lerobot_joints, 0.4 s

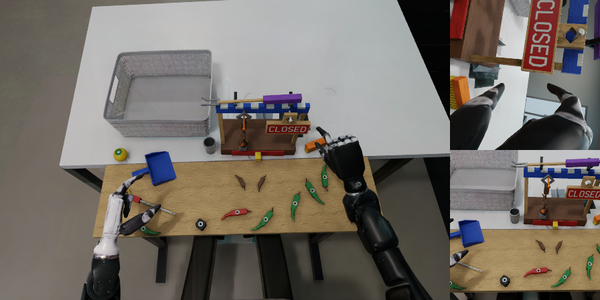R joints -21 -34 19 9 -56 -3 -36, 520 -251 171, 87 41 -27, 24 12 96, 52, tips 2 81 169, 2 149 186, -10 96 122, -27 101 119, -48 106 117. L joints 2 23 2 -37 7 18 -3, 380 189 205, 54 -82 -17, 76 39 52, 74, tips -6 83 167, -4 170 172, 7 109 114, 24 112 115, 42 111 114. Camera 146 -12 862, 45 2 -89, -4 -100 -4
{"right_j1.pos": -21.0, "right_j2.pos": -33.6, "right_j3.pos": 19.5, "right_j4.pos": 9.3, "right_j5.pos": -56.0, "right_j6.pos": -2.7, "right_j7.pos": -36.5, "right_grip.pos": 56, "right_thumb_x.pos": 2.3, "right_thumb_y.pos": 81.1, "right_thumb_z.pos": 169.2, "right_index_x.pos": 2.2, "right_index_y.pos": 148.9, "right_index_z.pos": 186.3, "right_middle_x.pos": -10.4, "right_middle_y.pos": 95.9, "right_middle_z.pos": 121.6, "right_ring_x.pos": -27.2, "right_ring_y.pos": 101.2, "right_ring_z.pos": 119.3, "right_little_x.pos": -47.9, "right_little_y.pos": 105.7, "right_little_z.pos": 117.2, "left_j1.pos": 1.5, "left_j2.pos": 22.8, "left_j3.pos": 1.5, "left_j4.pos": -37.4, "left_j5.pos": 7.2, "left_j6.pos": 17.8, "left_j7.pos": -3.1, "left_grip.pos": 78, "left_thumb_x.pos": -5.8, "left_thumb_y.pos": 82.9, "left_thumb_z.pos": 167.0, "left_index_x.pos": -4.5, "left_index_y.pos": 170.1, "left_index_z.pos": 172.1, "left_middle_x.pos": 6.6, "left_middle_y.pos": 109.4, "left_middle_z.pos": 114.1, "left_ring_x.pos": 24.3, "left_ring_y.pos": 112.2, "left_ring_z.pos": 115.2, "left_little_x.pos": 42.3, "left_little_y.pos": 110.8, "left_little_z.pos": 113.8}

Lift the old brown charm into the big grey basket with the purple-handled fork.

{"right_j1.pos": -20.7, "right_j2.pos": -36.4, "right_j3.pos": 20.2, "right_j4.pos": 5.8, "right_j5.pos": -57.0, "right_j6.pos": 0.5, "right_j7.pos": -27.5, "right_grip.pos": 56, "right_thumb_x.pos": 2.3, "right_thumb_y.pos": 81.7, "right_thumb_z.pos": 169.1, "right_index_x.pos": 2.1, "right_index_y.pos": 148.1, "right_index_z.pos": 186.3, "right_middle_x.pos": -10.4, "right_middle_y.pos": 95.9, "right_middle_z.pos": 121.6, "right_ring_x.pos": -27.2, "right_ring_y.pos": 101.2, "right_ring_z.pos": 119.3, "right_little_x.pos": -47.9, "right_little_y.pos": 105.7, "right_little_z.pos": 117.2, "left_j1.pos": -12.4, "left_j2.pos": 13.6, "left_j3.pos": 8.7, "left_j4.pos": -38.9, "left_j5.pos": 22.1, "left_j6.pos": 25.9, "left_j7.pos": -29.3, "left_grip.pos": 65, "left_thumb_x.pos": -5.5, "left_thumb_y.pos": 86.1, "left_thumb_z.pos": 166.9, "left_index_x.pos": -4.2, "left_index_y.pos": 166.5, "left_index_z.pos": 172.8, "left_middle_x.pos": 6.6, "left_middle_y.pos": 109.4, "left_middle_z.pos": 114.1, "left_ring_x.pos": 24.3, "left_ring_y.pos": 112.2, "left_ring_z.pos": 115.2, "left_little_x.pos": 42.3, "left_little_y.pos": 110.8, "left_little_z.pos": 113.8}
